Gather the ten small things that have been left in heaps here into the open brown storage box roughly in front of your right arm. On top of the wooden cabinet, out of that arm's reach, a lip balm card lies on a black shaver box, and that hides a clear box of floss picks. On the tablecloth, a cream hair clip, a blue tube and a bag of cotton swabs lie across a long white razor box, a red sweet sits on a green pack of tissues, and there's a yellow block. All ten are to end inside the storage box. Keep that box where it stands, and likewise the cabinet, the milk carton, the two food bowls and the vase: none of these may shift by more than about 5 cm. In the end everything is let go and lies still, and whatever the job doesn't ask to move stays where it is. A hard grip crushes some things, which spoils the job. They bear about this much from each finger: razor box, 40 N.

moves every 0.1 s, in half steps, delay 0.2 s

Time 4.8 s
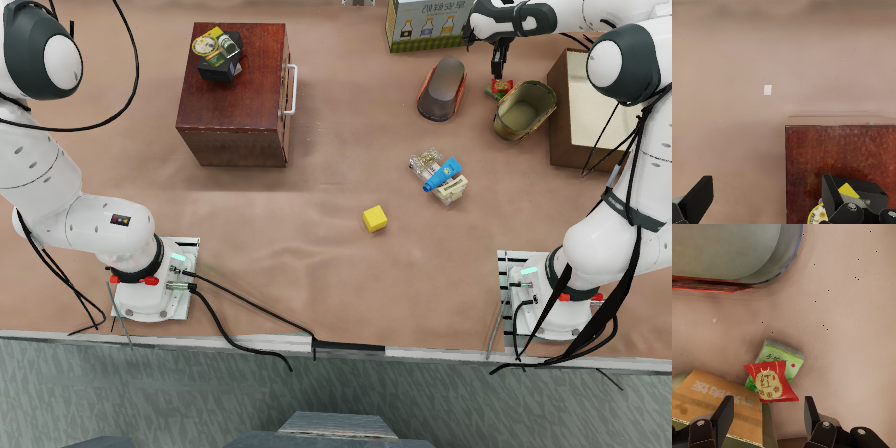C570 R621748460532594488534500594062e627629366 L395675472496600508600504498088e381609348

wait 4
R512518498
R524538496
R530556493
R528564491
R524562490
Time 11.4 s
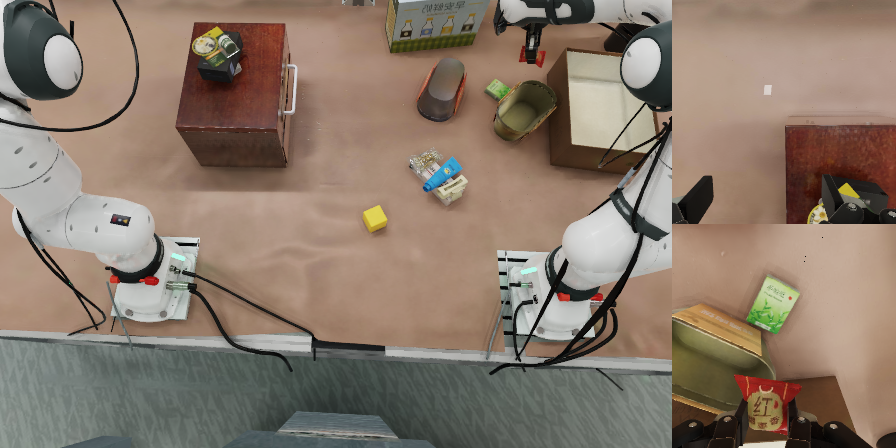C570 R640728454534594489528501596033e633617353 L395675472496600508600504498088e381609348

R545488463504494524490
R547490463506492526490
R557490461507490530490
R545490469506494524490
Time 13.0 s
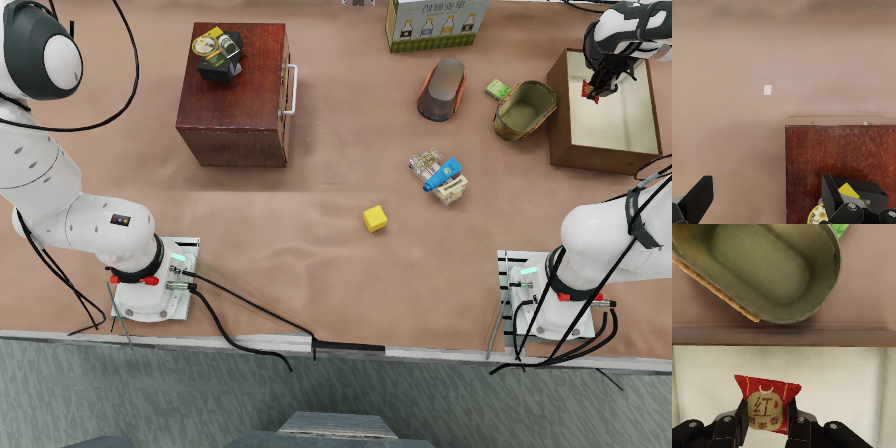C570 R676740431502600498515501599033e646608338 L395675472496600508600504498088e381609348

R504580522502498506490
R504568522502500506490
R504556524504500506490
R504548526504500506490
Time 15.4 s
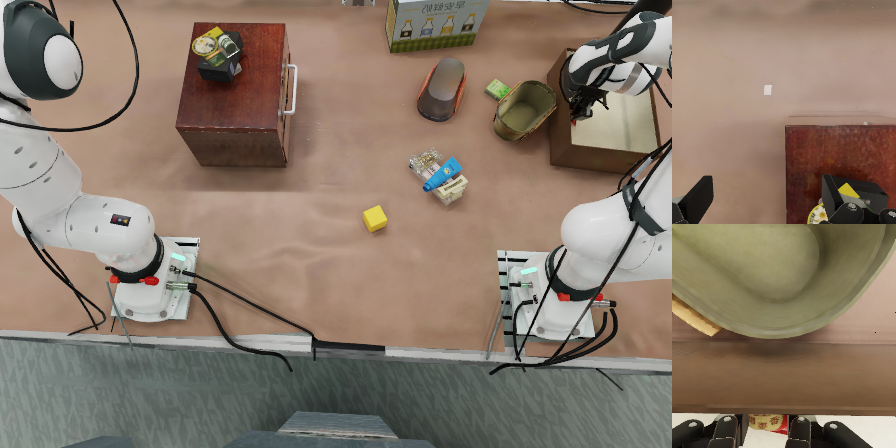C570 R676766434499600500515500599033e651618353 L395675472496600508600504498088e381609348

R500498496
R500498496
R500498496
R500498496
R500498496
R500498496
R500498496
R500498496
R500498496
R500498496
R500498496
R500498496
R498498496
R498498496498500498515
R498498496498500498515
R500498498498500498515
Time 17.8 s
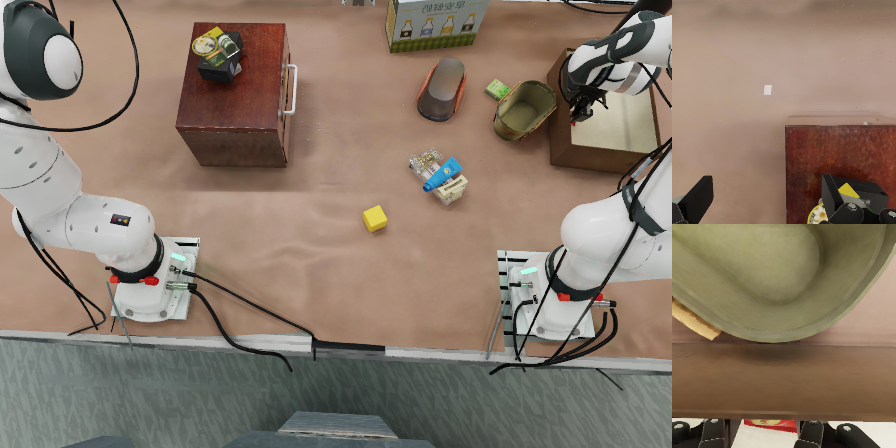C570 R676765433500600500514500599048e650617353 L395675472496600508600504498088e381609348

R500474500 L500480500
R500446500 L500458500498500498500
R494404502 L508428494498490498500
R490374504 L514404486496480496500
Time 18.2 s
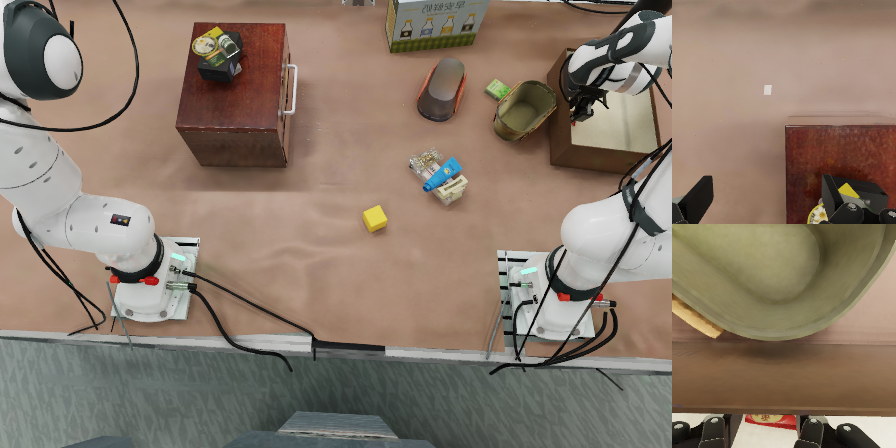C570 R676763433500600500514500599048e650616351 L395675472496600509600504498088e381609348

R480370508 L530410475496474496500
R470382515 L547426467496472494500
R466400517 L557448461496474494500
R452426527498508500500 L565468453496474494500
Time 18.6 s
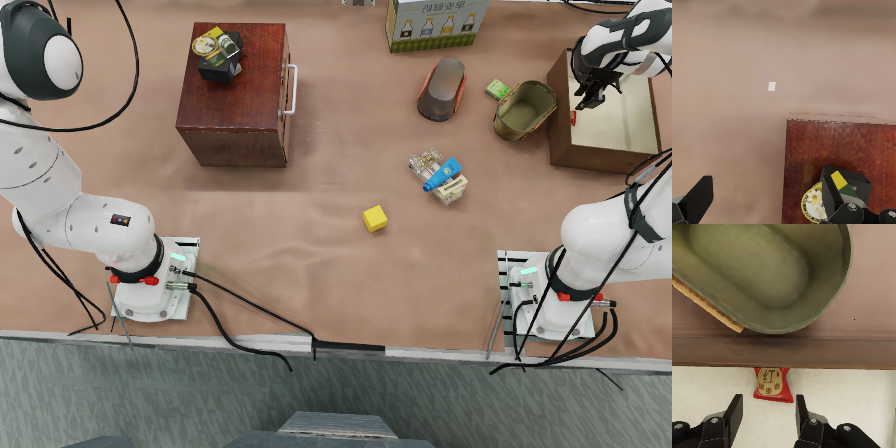C570 R674745434500600500515500599048e647610342 L397662469496600507600504508088e381609348

R443442539498516502500 L567478443496472494500
R437452547498522502500 L565484439496474494500
R427468555500524502534 L563492433496474494473
R421482559500526500534 L561500427496474494473
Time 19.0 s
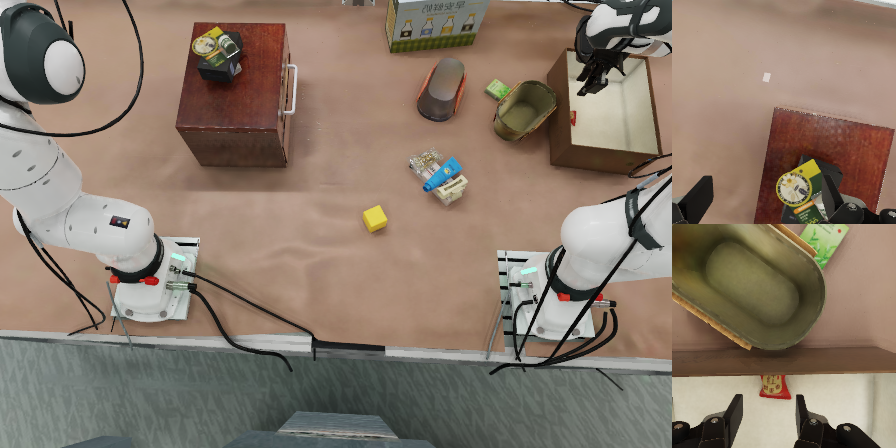C570 R666734436500600500521500598048e644607336 L406659464496600506598503520088e383609346

R419492559500524500534 L559506425496474494474
R417506562498524500521 L557514423496474494489
R417518566498524502508 L557520425496472494500
R419530567498526502500 L555526429498472494500
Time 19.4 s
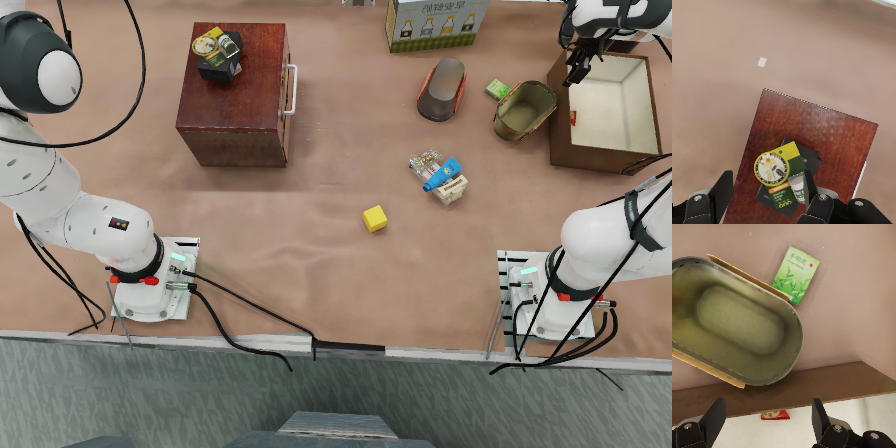C570 R654730442501600501534499594082e641607337 L415659457497600504595502532062e384607342

R421540569498526502500 L553536437500474494500
R421548571498526502500 L549544441500474494500
R423550571498524502500 L547550443500474494500
R425560569498524500500 L539558449500472494500
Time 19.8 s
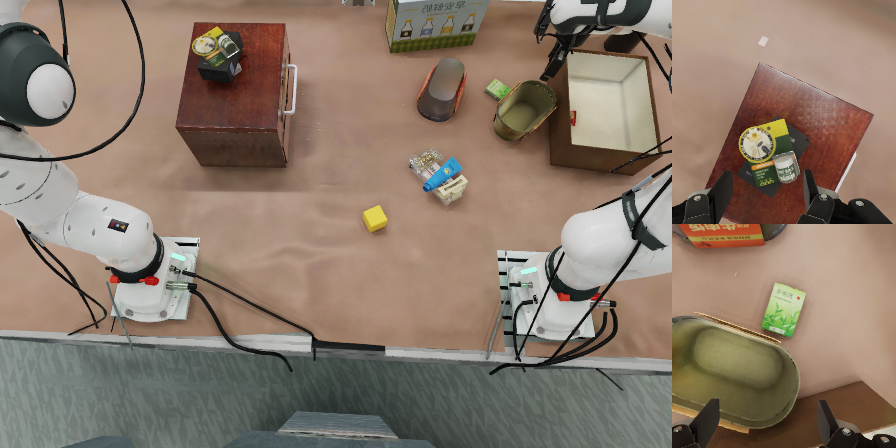C570 R641732447500600501547499588082e639610342 L422664449497600502590502544062e384605337

R429570569498524500500 L533562455500472494500
R435574565500524502500 L525562460500474494500
R453562557502518502500 L517544466500480496500
R469562551502514502500 L513538472500484496500
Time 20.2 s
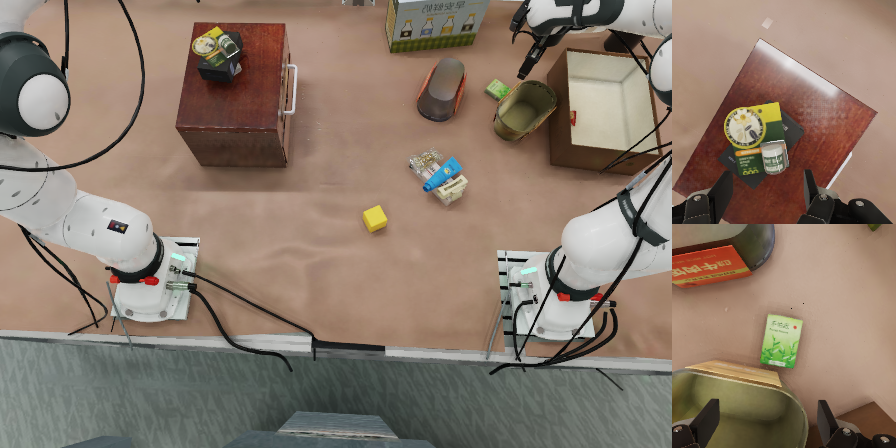C570 R630740453501600499559500581082e636614349 L428674444498600501583502555062e384605334

R481558542502512502500 L510530476500484496500
R485554538502512502500 L510528480502486494500
R487552536502510502500 L510524480502488494500
R487546534502508502500 L510520480502488494500
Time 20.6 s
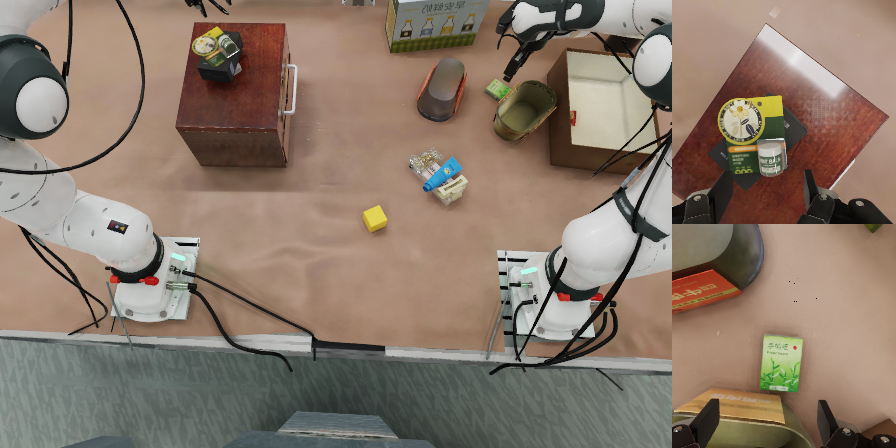C570 R627746455501600499564500577082e635617354 L428679443497600500580502560062e384604333

R487542534502506502500 L508514480500490496500
R487540534502506502500 L508512482500490496500
R487538532502506502500 L510510484502492496500
R487538532502506502500 L510510484502492494500
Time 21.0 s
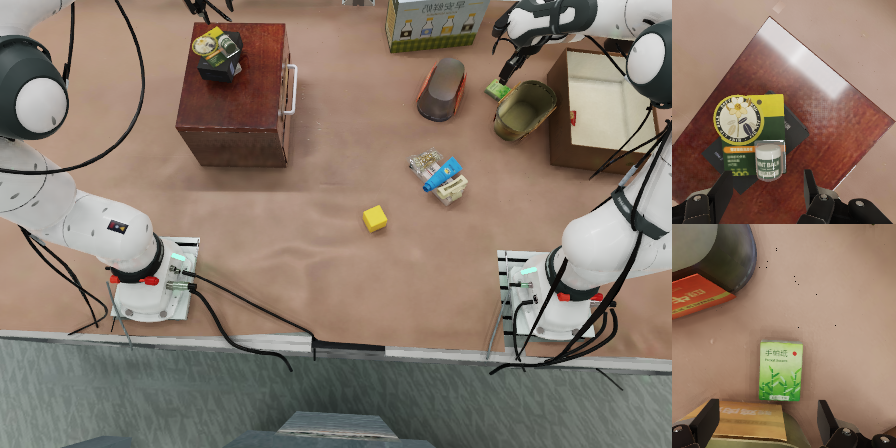C570 R627750456501600499567500574082e635619356 L428683443498600499578502563062e384604333

R489538532502506502500 L510510484502492494500
R491532530 L510506484502492496500
R493526530 L508500484502494496500
R493522530 L508496484502496496500
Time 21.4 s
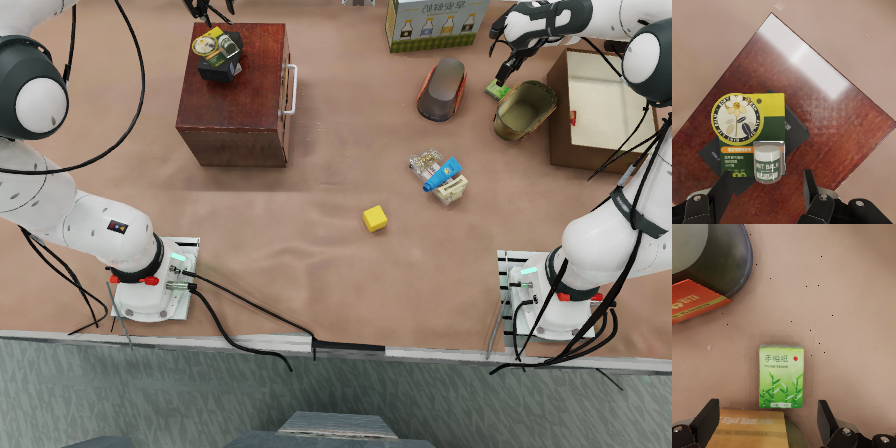C570 R626752456501600499569501572082e634620358 L428685443498600499576502564062e384604333

R493520530 L508496486502496496500
R493520528 L508494486502496496500
R495520528 L508496486502496496500
R494520524 L506496486
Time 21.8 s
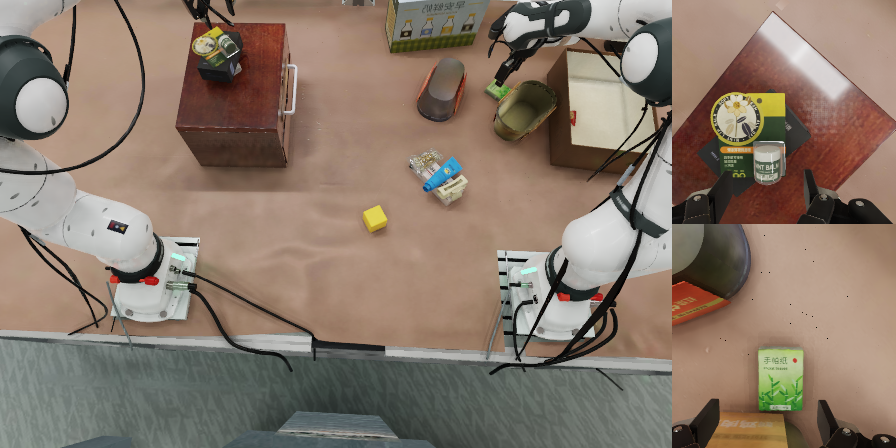C570 R626752457501600499569500572082e634621359 L429685442498600499576502565062e384604333

R496516518 L504496488
R496508510 L502498492
R496500504
R498494498
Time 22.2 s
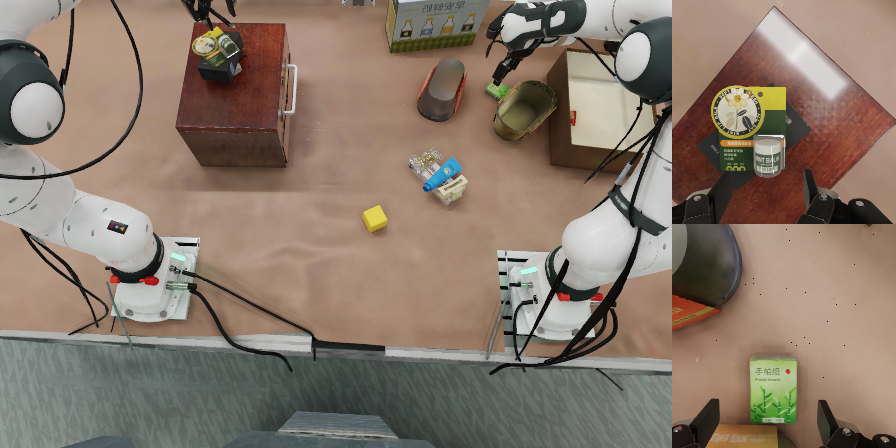C570 R625756460501600500569500572082e634623361 L429684440500600500575500566062e383604331

R498492496 L500502504
R498494494 L500502506
R498494492 L500502506
R498494492 L500502506
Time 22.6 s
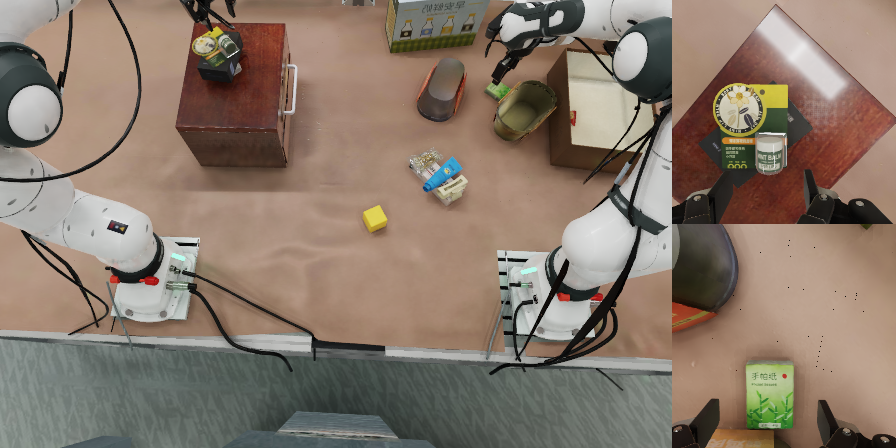C570 R625756461500600500569500572082e634624362 L429684440500600500575500566062e383604330

R498494492 L500502506
R500494492 L500502504
R500494492 L502502504
R500496492 L502502504
R500498490 L502502504
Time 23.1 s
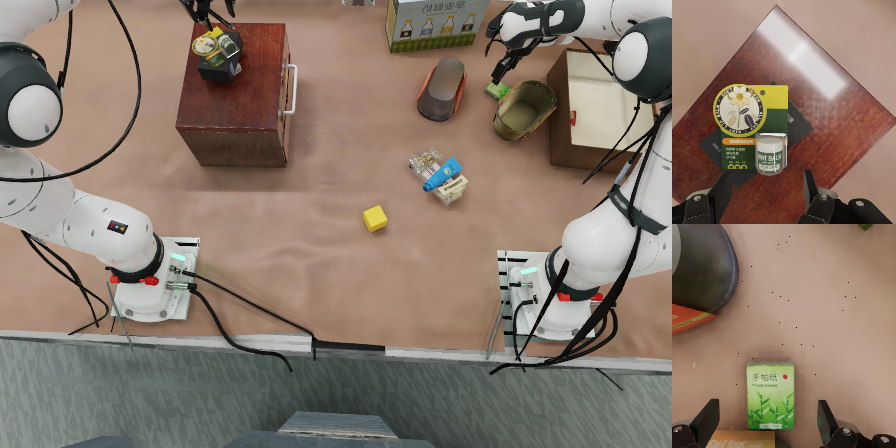C570 R625755461500600500570500572082e634624362 L429684440500600500575500566062e383604330

R500500490 L502502504
R500500492 L502500504
L502500504
L502498504
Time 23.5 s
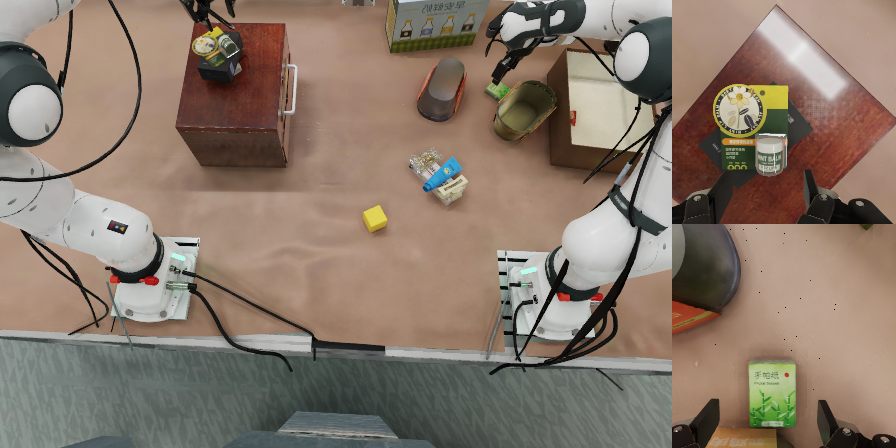C570 R625755460500600500570500572082e634623361 L429685440500600500575500566062e383604331

L502496504
L502496504
L500496502
hold
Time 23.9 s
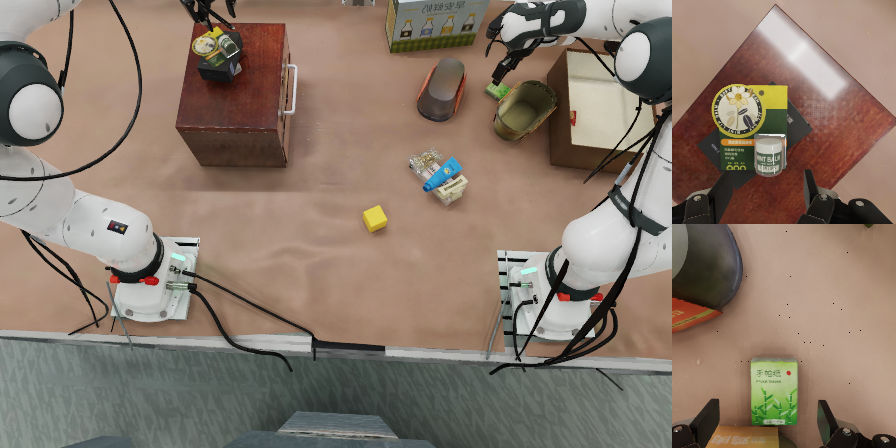C570 R625755459500600500570500572082e634623361 L429685440500600500575500566062e383604331

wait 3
R500524508500498500500 L500522496
R500546514500496500500 L498544496498504500500
R500570512 L498558496
R500584514 L498562496
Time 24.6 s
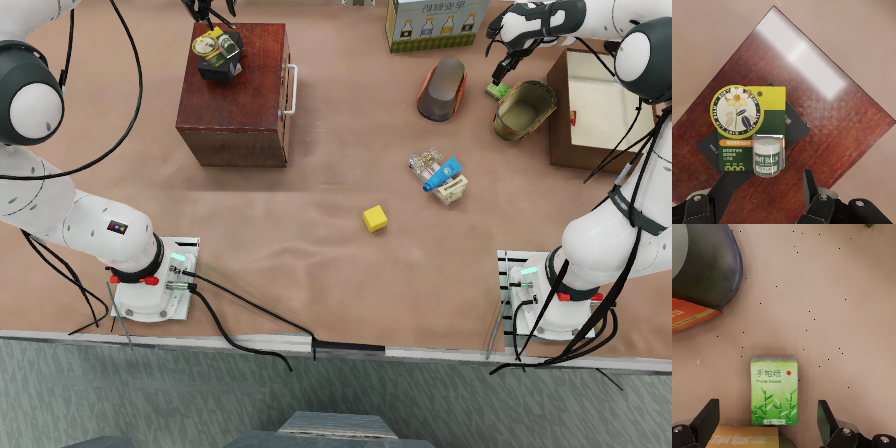C570 R625755459500600499569501572082e634624362 L430686441500600500575500566062e384604332

R500588516 L498556494
R500572516 L496540492
R500552516 L496534492
R500534518 L496532490
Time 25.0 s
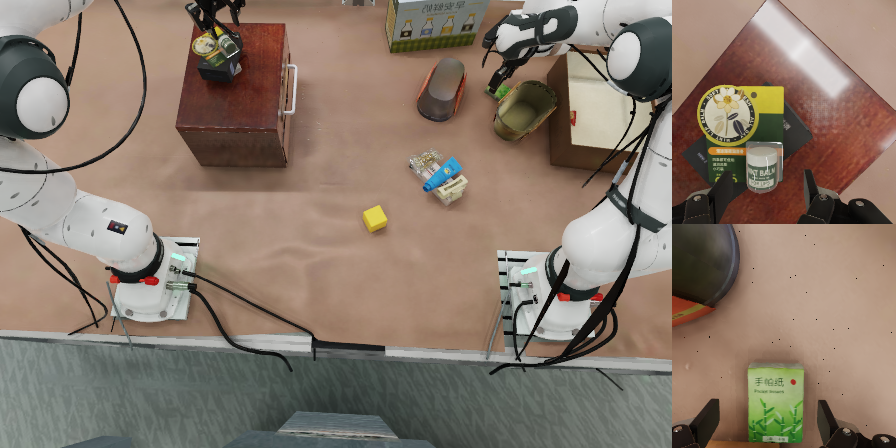C570 R625766458500600498569501572082e634627365 L430694441499600498575501566062e384605334

R500522518 L494532490
R500518518 L494532490
R500518516 L494530490
R500520516 L496524492
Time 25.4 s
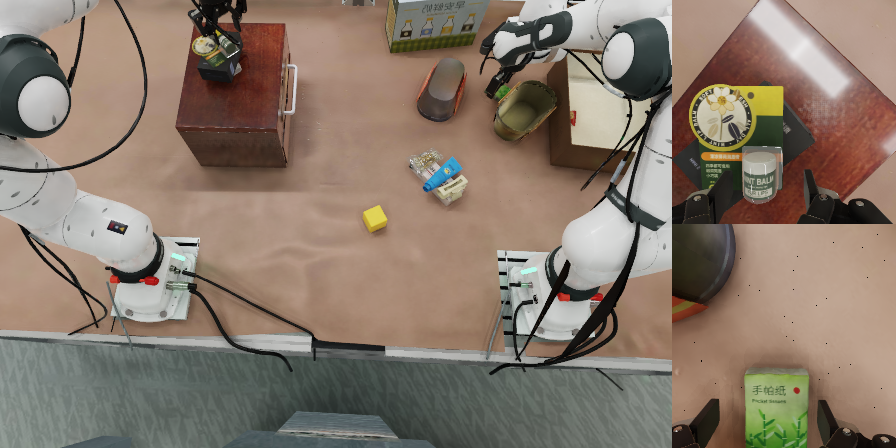C570 R625768458500600498569501572082e634629366 L430697441500600499575501566062e384605334

R500520516 L496524490
R500520516 L494524490
R500518516 L494522488
R500518516 L494518490
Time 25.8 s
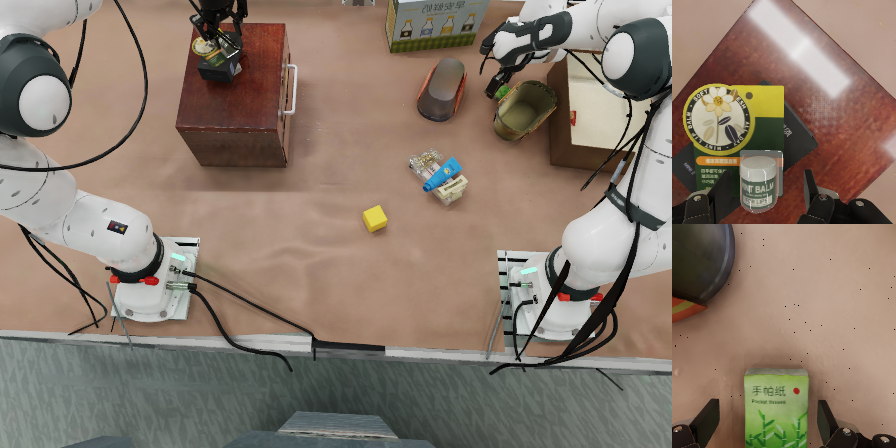C570 R625768458500600498569501572082e634629367 L430700441500600499575501566062e385605335

R500516514 L494512490
R500512512 L496508492
R500506510 L496506492
R502500508 L496506492
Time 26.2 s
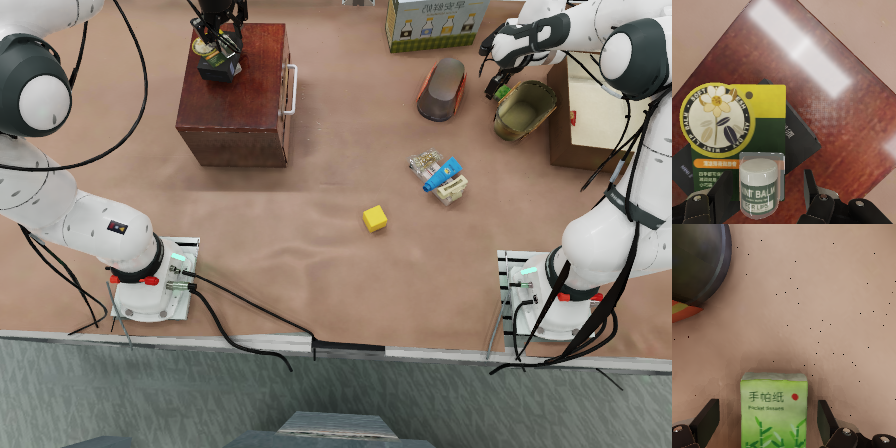C570 R625771459500600499569501573082e634630368 L430701441500600498575501566062e385605335

R502496504 L496506492
R502496500 L496502490
R502496498 L496498492
R502498496 L496494492
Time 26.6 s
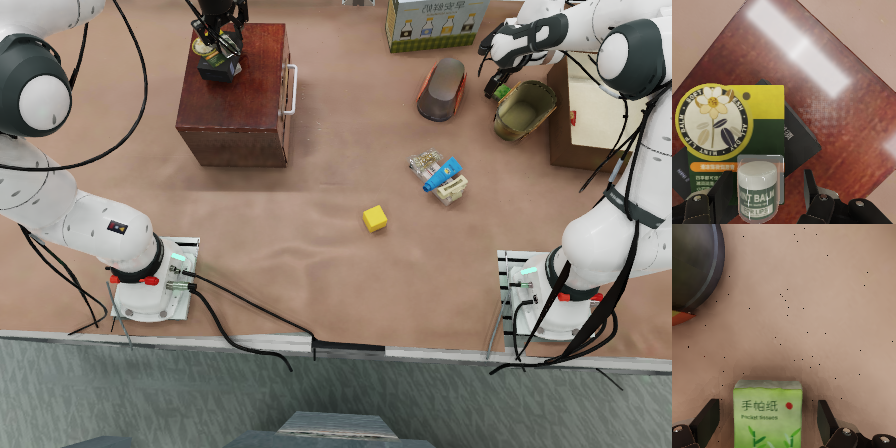C570 R625771460500600500569500573082e633631368 L430703441500600499576501565062e384605334

R502498496 L496492494
R502498496 L498492496
R502498496 L498496498
R502498496
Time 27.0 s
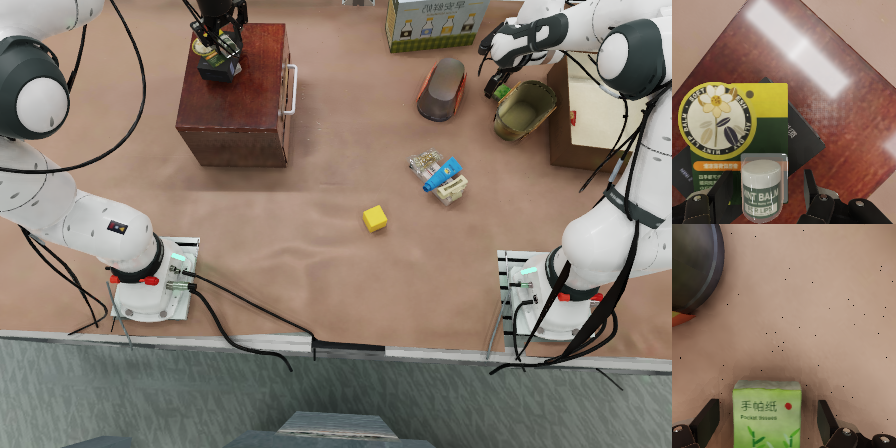C570 R625771460500600500569500573082e633631368 L429702440500600500576500565062e384604333

R502498496
R502498496 L500504502
R502498496
R502498496
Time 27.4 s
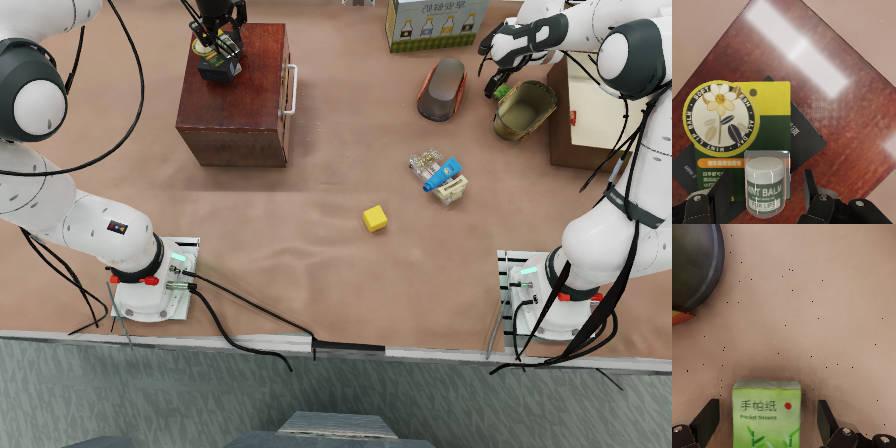C570 R625771460500600500568500573082e634631368 L429702439500600500576500565062e384604333

R502498496
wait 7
R498498498500500500460 L502502504500500500460
R498498498500500500460 L502502504500500500460
R498498498500500500460 L502500504500500500460
R500498498500500500460 L502500502500500500460
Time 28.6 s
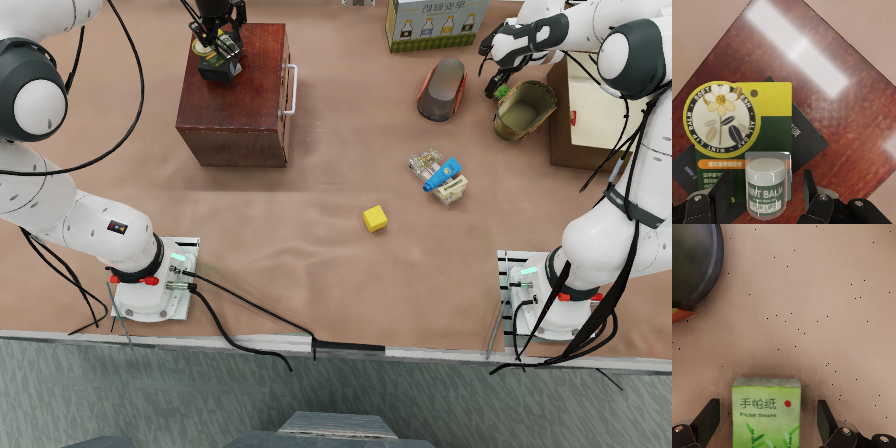C570 R625771460500600500568500573065e634631368 L429702439500600500576500565046e384604333

R500500498500500500460 L502498502500500500468
R500502498500500500460 L502498502500500500475
R500500498500500500460 L502498502500500500475
L502498502500500500475
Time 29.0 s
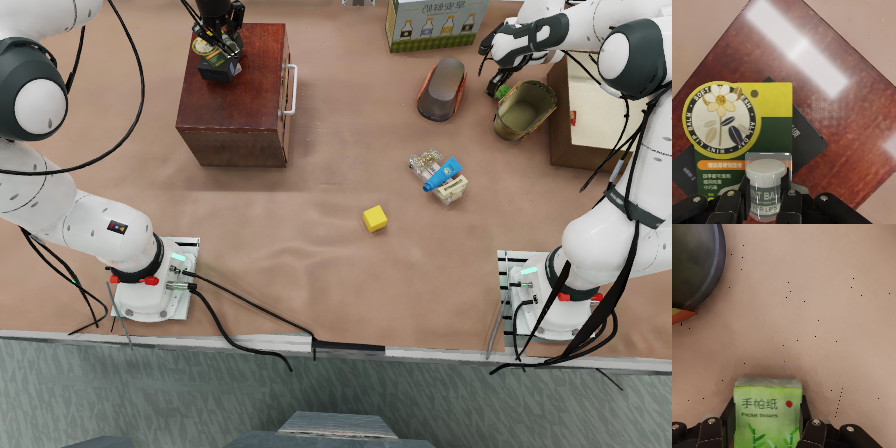C570 R625771460500600499568500573051e634631368 L429703439500600500576500565025e384604333

hold
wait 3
R496480504 L502468498
R492460508 L504438496
R490430510 L532410481500498500490
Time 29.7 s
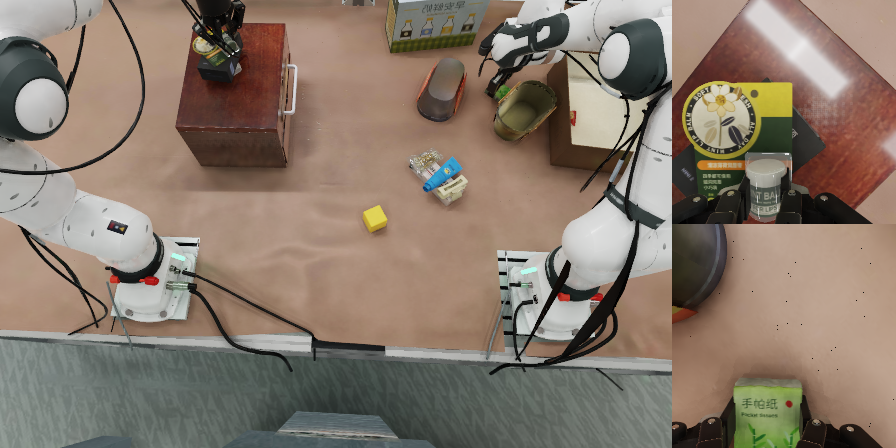C570 R625770460500600500568500573051e634630367 L429702440500600500576500565025e384604333

R488406512 L557394467
R492402510500498500490 L577418453500494502490
R494406510500496500490 L585446444500494502490
R498418508500494500490 L587476442498492504490
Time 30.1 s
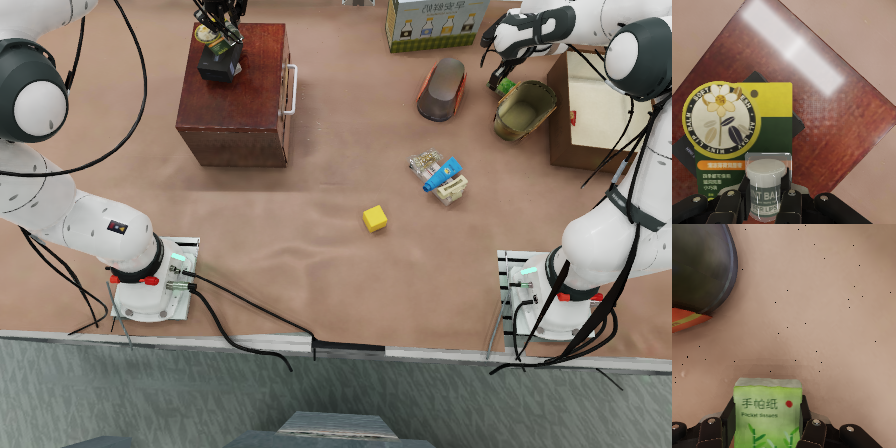C570 R624759461500600500568500574051e634626364 L436690439501600501577499564025e385604332

R498448506500494500490 L557492455498494504490
R508454506500488500490 L555504457498492504490
R518454504498484500490 L557512461498492504490
R526446502498480500490 L569518459498492504490
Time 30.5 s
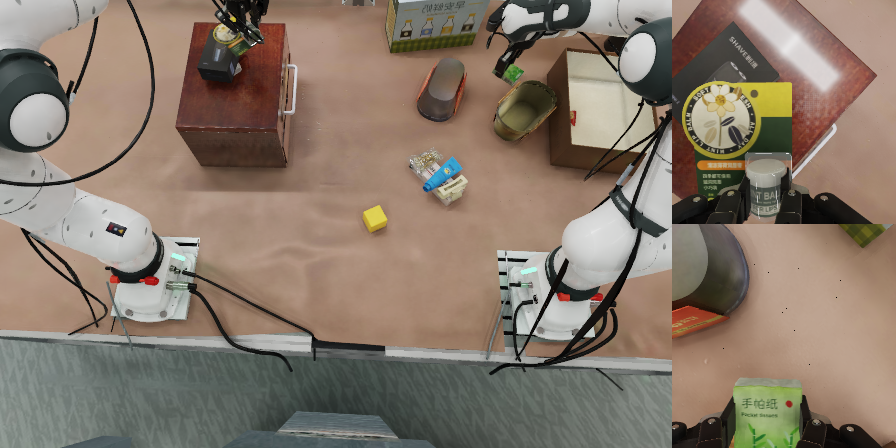C570 R624747461500600501566499575051e634621358 L449687433501600501576498565025e387604331

R520454504498484502490 L557518469498494502490
R526454504500482502490 L561522471500494502490
R534456501500482502490 L566524475500492502490
R542456499500480502490 L575528471500492502490
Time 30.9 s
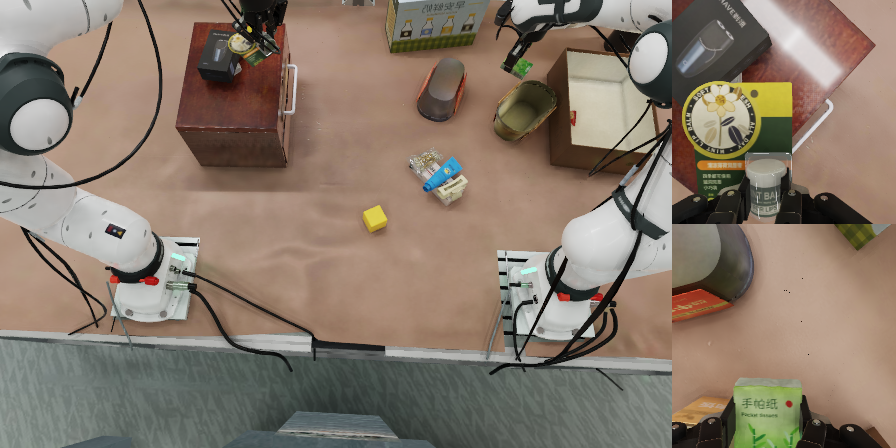C570 R628740460501600500561500579051e636618355 L458690427501600499576500565025e388605332

R534466499500484502490 L562522477502492502490
R538470497500484502490 L566526477502492502490
R542474495500482502490 L568530477502492502490
R550474491498480502490 L574534475502492504490
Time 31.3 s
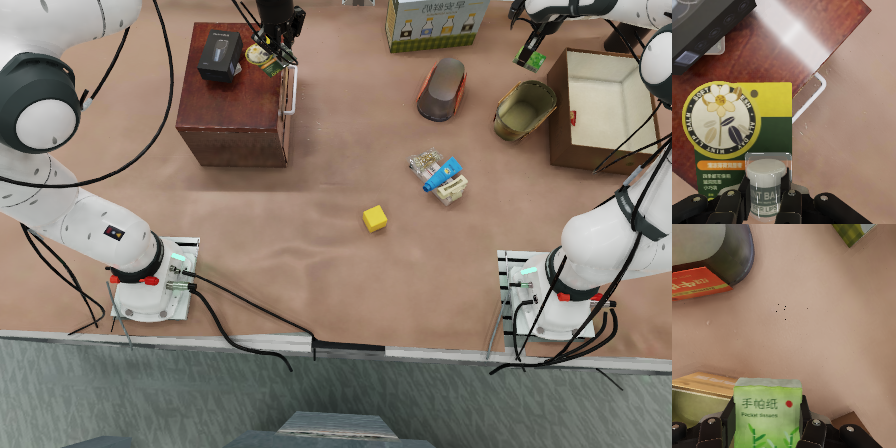C570 R635734460501600500555499584051e638616352 L468694423501600499575500566025e391606334

R540480493498484502490 L558526481504494504490
R544480493500484502490 L560530481504494504490
R548482493500482502490 L562534483506494504490
R556482493500480502490 L568538479506494506490
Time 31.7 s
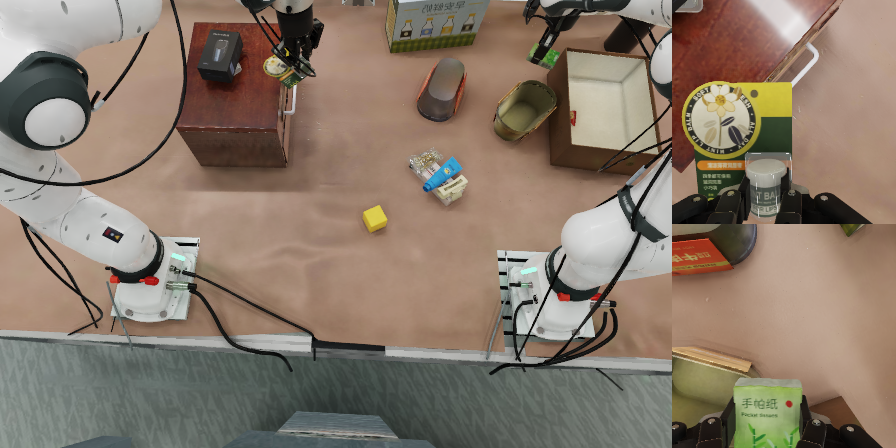C570 R642731459501600500548499587051e640614350 L479699418502600497574500568025e394607337

R544488495500484502490 L552532485506496506490
R548490495500482502490 L554536487506496508490
R552492495500482502490 L556540489508496508490
R560492495498480504490 L564544487508494508490
